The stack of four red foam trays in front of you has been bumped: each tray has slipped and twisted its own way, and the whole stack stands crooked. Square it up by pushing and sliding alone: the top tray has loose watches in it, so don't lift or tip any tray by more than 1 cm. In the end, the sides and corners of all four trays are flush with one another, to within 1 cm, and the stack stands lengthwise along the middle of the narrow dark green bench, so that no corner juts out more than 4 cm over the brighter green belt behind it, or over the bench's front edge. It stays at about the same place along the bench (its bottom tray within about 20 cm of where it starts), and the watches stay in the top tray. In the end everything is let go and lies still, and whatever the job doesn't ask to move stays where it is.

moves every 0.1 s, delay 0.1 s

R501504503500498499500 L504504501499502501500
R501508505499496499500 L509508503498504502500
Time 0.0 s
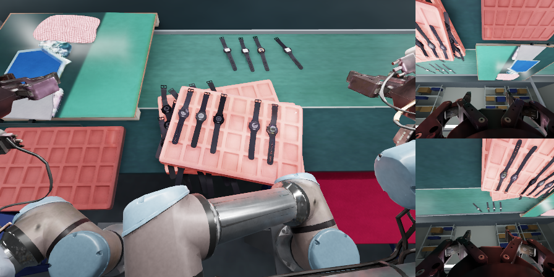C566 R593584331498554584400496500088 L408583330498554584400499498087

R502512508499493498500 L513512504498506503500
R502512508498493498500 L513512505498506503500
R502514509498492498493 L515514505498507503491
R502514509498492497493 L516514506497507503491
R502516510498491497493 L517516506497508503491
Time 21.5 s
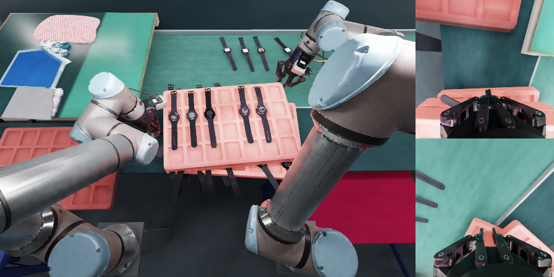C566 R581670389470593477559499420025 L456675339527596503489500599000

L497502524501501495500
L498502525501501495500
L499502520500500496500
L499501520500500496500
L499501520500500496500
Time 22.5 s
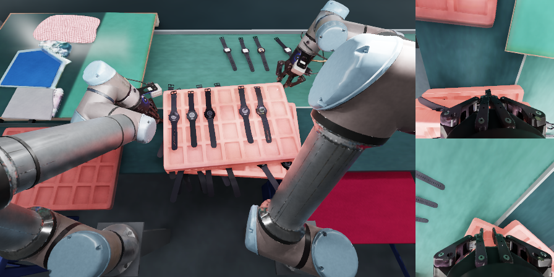C566 R581670389470593477559499420025 L455676351536593504490500600000

L499502520500501496500
R499500500500501501500 L502501516500500496500
L504501512
R498500500501502501500 L506501507
R498500500 L508500505
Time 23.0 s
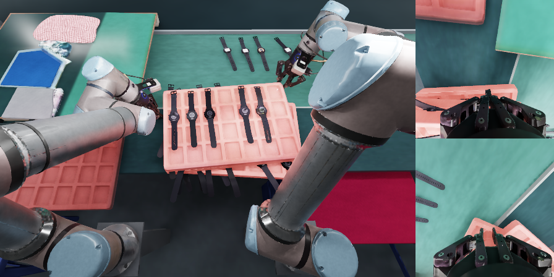C566 R581670389469592477559500419025 L455676356539592503491500600000

R496501499 L508499504501500499500
R495500498 L508498503
R495500499 L506497502
R495499499 L504496502
R496499496499501501500 L505496502501501499500
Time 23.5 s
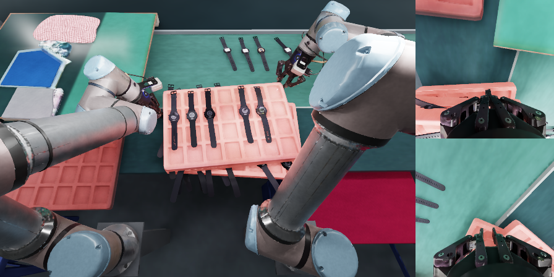C566 R581670389469593479558500419025 L457676357539592504490500600000

R498499494 L507496502
R502500491499502501500 L509496503501503499500
R505500488499503501500 L512496503501503499500
R508500486499503501500 L514496504501504499500
R510500485499503501500 L516497504501504499500
R510500485499503501500 L516497504500505499500
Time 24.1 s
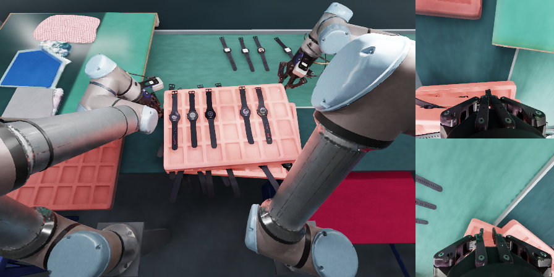C566 R583670387469593479556500417025 L458675357539592503492500600000

R500500500500500500500 L500500500500500500500
R500500500
R495500506 L494500498
R494500506 L489500497
R495500506 L489500497
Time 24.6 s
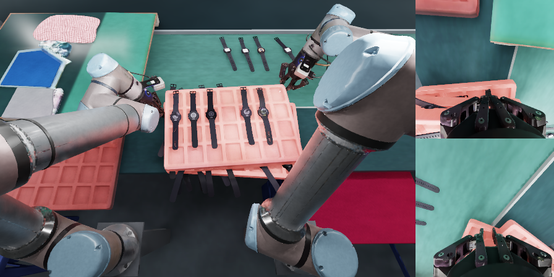C566 R584670386469593479556500417025 L458675357539592503493500600000

R496500504 L490500497
R497500502 L494500498
R497500501 L497500499
R498500501
R498500501
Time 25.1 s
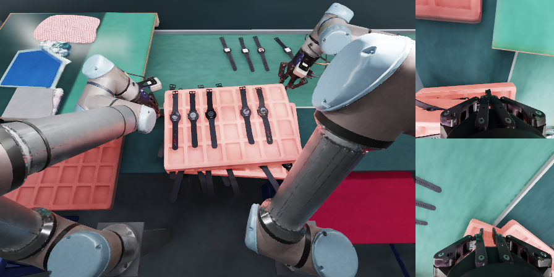C566 R583670387469593479556500417025 L456675357539592503492500600000

R498500501
R498500501
R498500501
R498500501 L503501501
R498499501 L504502501
R498499501 L505503501
R498499501 L505504501
R498499501 L505504501
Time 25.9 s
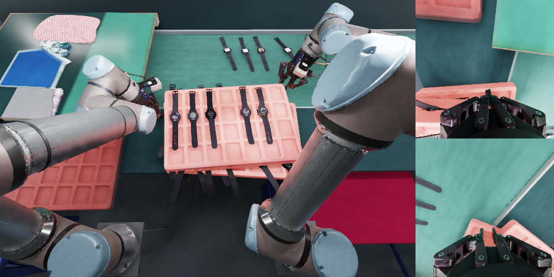C566 R583670387469593479556500417025 L456675357539592504492499600000

R498499500500499501500 L504503501
R498499500 L504502501
R497500500 L503501501
R497500500 L504501501
R497500500 L503500501
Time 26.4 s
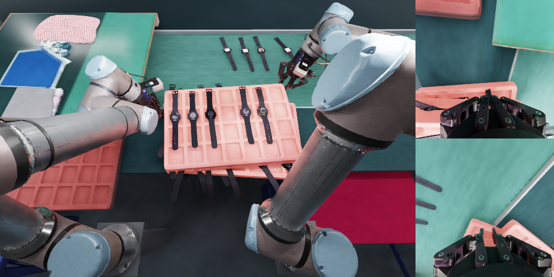C566 R583670387469593479556500417025 L457676357539592504492499600000

R496500500 L504500501
R496500499 L503499501
R495500499 L503499502
R495500499 L504498502
R495499499 L504497502
R495498499 L504495502
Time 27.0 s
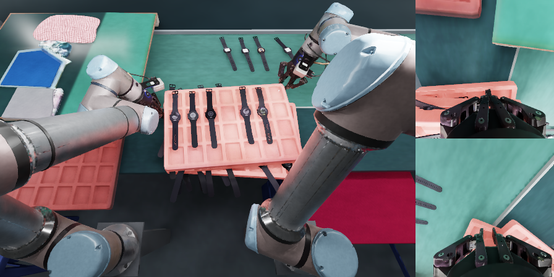C566 R583670387469593479556500417025 L458676357539592503492500600000

R495498499 L504495502
R495498499 L504495502
R495498499 L504495502
R495499499 L504496502
R495499499 L504496502
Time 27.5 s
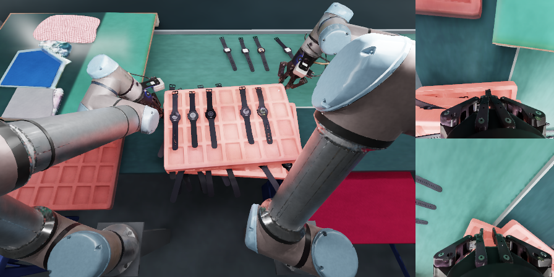C566 R583670387469593479556500417025 L458676357538592503492500600000

R495499499 L504496502
R495499499 L504496502
R495499499 L504496502
R495499499 L504496502
R495499499 L504496502
R495499499 L504496502
R495499499 L504496502
R495499499 L504496502
R495498499 L504495502501501498500
R494498499 L505495502
R495498498499500501500 L505495503
R496498497 L505495503
R497498496 L506495503
R498498495 L507495503
R499498494 L508495503501502498500
R501499493499501501500 L509495504
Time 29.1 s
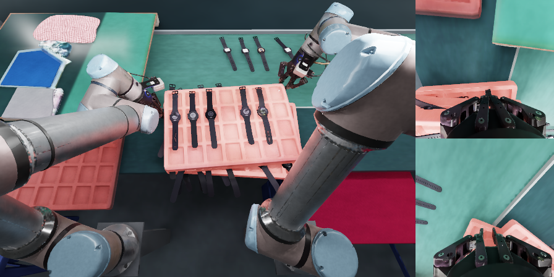C566 R583670387469593479556500417025 L458676357539592503493500600000

R502499492 L510495504501503499500
R502500492 L511496504501503499500
R503500491499502501500 L511496503
R503499492 L511497503
R503499492 L511497503500502498500
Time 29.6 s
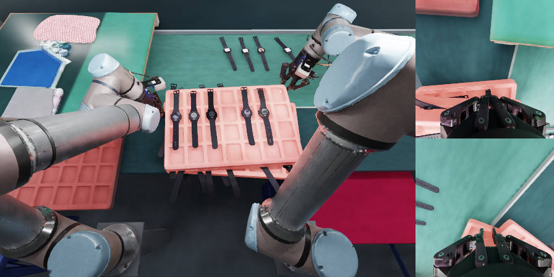C566 R585670385469593479555500417025 L459675357539592502495500600000

R503499492500502501500 L511497503
R503499492 L511497503500502498500
R503500492 L512496503500503498500
R503500492500502501500 L512496503501503499500
R503500492 L512496503501503499500
